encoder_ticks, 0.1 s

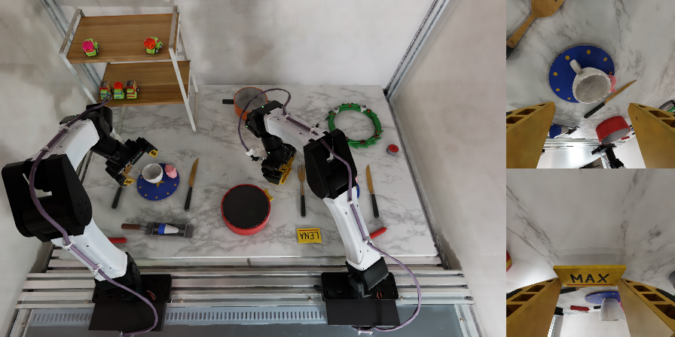R joints 33 140 117 -85 10 -27, 350 -121 35, -18 -31 -94, 87 -49 0, 69. L joints 13 102 73 -58 18 -35, 337 320 94, 13 -30 -94, 71 -63 30, 88. Camera -109 -6 850, 50 -1 -86, -1 -100 1
2425,3637,3377,1078,2163,1738,69,2199,3206,2881,1392,2256,1649,88

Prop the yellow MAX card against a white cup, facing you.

2425,3629,3373,1079,2161,1737,62,2199,3206,2881,1392,2256,1649,89
